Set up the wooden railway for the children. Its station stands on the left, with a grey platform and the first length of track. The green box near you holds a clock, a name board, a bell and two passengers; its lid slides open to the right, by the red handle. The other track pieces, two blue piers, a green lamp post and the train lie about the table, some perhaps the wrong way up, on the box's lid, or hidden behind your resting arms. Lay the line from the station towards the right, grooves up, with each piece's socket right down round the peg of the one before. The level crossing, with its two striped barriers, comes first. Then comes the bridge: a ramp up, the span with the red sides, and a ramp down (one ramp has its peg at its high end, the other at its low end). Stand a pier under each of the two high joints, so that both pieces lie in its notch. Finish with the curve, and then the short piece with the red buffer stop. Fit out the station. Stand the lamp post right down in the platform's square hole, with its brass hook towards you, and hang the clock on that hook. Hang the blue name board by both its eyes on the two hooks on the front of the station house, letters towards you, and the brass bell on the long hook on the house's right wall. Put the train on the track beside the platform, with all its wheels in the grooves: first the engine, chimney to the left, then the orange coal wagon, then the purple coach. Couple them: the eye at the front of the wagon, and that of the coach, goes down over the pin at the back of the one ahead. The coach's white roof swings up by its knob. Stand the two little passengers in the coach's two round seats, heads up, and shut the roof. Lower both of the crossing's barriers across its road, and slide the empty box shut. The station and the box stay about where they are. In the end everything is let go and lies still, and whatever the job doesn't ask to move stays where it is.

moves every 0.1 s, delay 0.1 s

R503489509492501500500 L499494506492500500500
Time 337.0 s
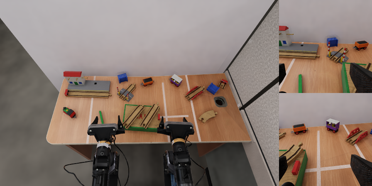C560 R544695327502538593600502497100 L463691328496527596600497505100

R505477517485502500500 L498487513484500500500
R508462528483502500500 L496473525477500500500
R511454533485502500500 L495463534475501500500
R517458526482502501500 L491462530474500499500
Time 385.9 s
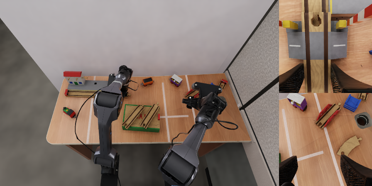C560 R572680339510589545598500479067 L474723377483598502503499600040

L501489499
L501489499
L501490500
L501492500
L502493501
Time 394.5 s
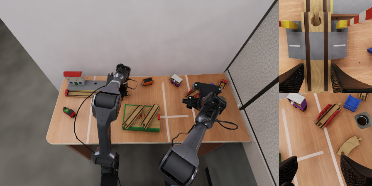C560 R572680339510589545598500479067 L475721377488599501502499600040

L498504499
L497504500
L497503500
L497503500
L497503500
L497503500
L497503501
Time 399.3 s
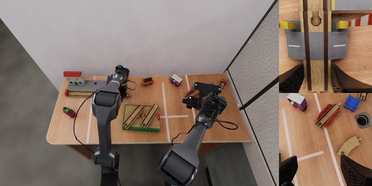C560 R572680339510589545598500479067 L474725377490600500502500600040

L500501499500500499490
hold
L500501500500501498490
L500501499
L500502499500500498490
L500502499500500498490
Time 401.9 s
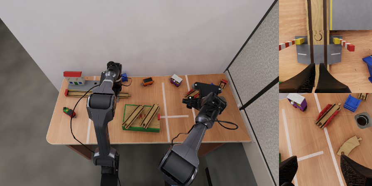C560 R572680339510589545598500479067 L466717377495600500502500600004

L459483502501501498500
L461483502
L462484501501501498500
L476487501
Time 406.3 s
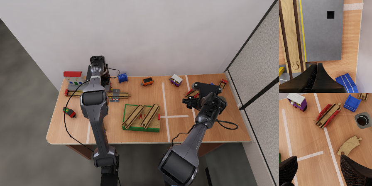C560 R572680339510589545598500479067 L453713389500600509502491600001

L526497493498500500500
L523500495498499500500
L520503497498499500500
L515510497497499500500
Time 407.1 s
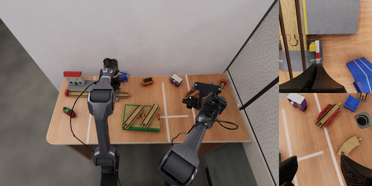C560 R572680339510589545598500479067 L467721387502600501503499600001

L497501500
L496501499
L496501498
L497501498
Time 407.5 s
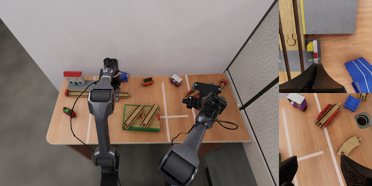C560 R572680339510589545598500479067 L467721387501600501502499600001

L496501498
L497501498
L497501499
L497500499
L497500499
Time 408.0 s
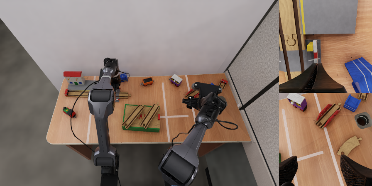C560 R572680339510589545598500479067 L467721387501600501503499600001

L497500499
L498501500
L499500500
R484505509502497500506 L499488499501500500500
R468510519503495500506 L499475499502500500500
R452515528504492501500 L492467486505510503500
R446517531505492500500 L486460474507520507500
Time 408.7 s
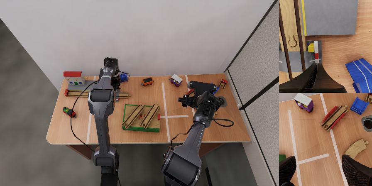C560 R565682343507588547599502483072 L466720387500600500504500600001

R443518533506492500500 L480455463510532510500
R443520535506492500500 L476454458512538512500
R443521535506491500500 L474453457514541512500
R442521535506491500500 L474453457514541512500
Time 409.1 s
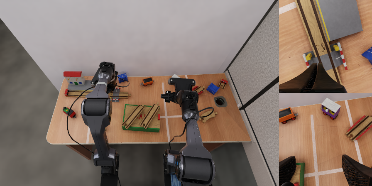C560 R546687354501585553600503494072 L459708373491599507537496593001

R442520535506491500500 L474453457514542513500
R441520535506491500500 L475454456514542513500
R441518537507490500500 L476454455514542513500
R440515539508490501500 L477455455514542513500
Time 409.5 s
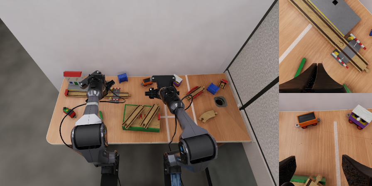C560 R527695366495582557600502505072 L449695357486596524575494565001

R440514539508490501500 L481458459514540512500
R439514538508489501500 L484461463513537511500
R439514537508489501500 L493473478509525507500
R438515537508489501500 L501484489506514503500
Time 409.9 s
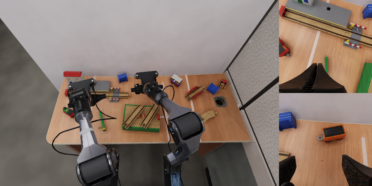C560 R507701378488578561599502516072 L440683343488591541596500528001

R438515536507489501500 L506491497504505500500
R438515536507489501500 L506493499504502499500
R445516534506490501500 L506493500503501499500
R453518533506492500500 L506493500503500499500
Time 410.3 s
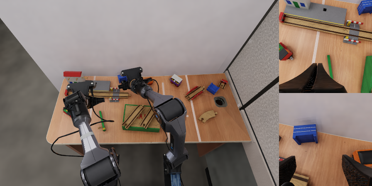C560 R487708391480574565596501528072 L440682341490590543598501520001

R471511521504495500500 L505494500
R486504510502497500500 L503496500
R495498503 L502497501
R497496501
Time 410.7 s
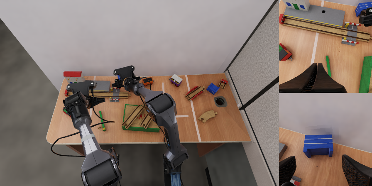C560 R479713397477572566595500532072 L441680341490589545598500521001

R497497500
R498498500
R498498500
R499498500
R499498500
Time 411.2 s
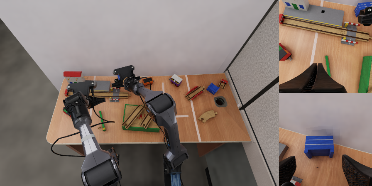C560 R478712398477571566594501533072 L441680341491589545598500520001

hold
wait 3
R496507508
R493515516
R491523521501500500500
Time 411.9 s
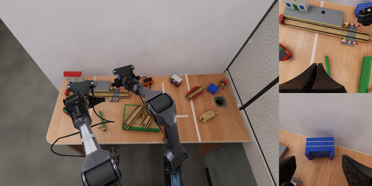C560 R477713399476571566594500533072 L441680341491589545598500521001

R492528522
R494524519
R497519515
R500511509
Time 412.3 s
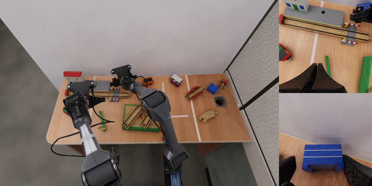C560 R473720405475570567594500535072 L441680341491589545598500521001

R502506505
R503504502
R504503502
R504504501
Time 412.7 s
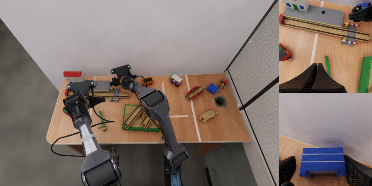C560 R473721407475570567594500535072 L441680341491589545598500521001

R504503501
R503503501
R502503500
R501502500499500501471
R500501500500500501471
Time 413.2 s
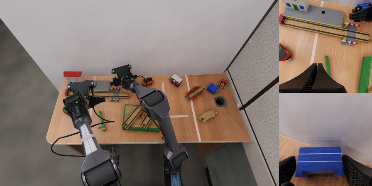C560 R474722407476570567594500534066 L441680341491589545598500521001

R500500500500500500484
R500501499500500500489
R500500499500500500488
R500500499500500500488
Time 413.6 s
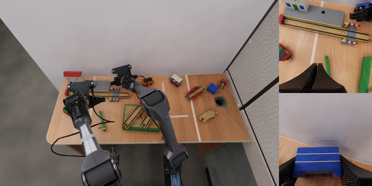C560 R474722407476570567594500534056 L441680341491589545598500521001

hold
hold
hold
hold
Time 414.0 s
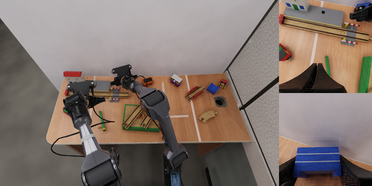C560 R474722407476570567594500534056 L441680341491589545598500521001

R503487497496503502490
R507473495493507504490
R515469491485515510490
R522466489480522516490
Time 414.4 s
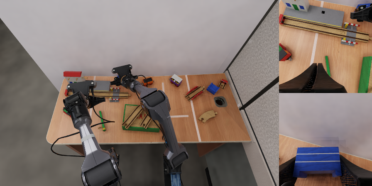C560 R475720405477574563595504530056 L441680341491589545598500521001

R527472487477525519490
R528479484475526520490
R529487481474526520490
R529490479474525520490
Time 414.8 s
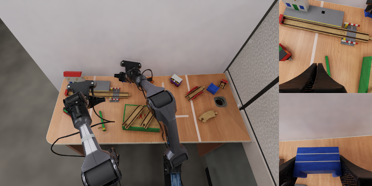C560 R483714400478585549596526497056 L441680341491589545598500521001

R528492479474526520490
R528493478474526521490
R528495476473527521490
R528495475473526521490
